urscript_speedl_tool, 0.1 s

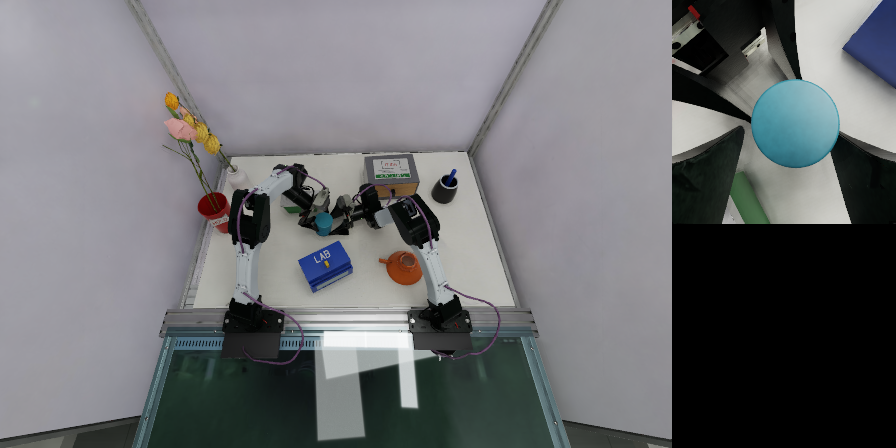R -58 936 526, -96 8 -28, 28 4 -96, 58. L -84 902 536, 71 63 -30, -40 1 -92, 87. Camera 962, -3 87 50, 100 3 0

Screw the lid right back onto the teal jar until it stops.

speedl(in_tool([0.000, -0.004, 0.002, -0.01, -0.03, 0.00]), a=5) # right
rq_move(101) # right
speedl(in_tool([0.005, 0.006, -0.008, 0.29, 0.01, -0.22]), a=5) # left
rq_move(1) # left
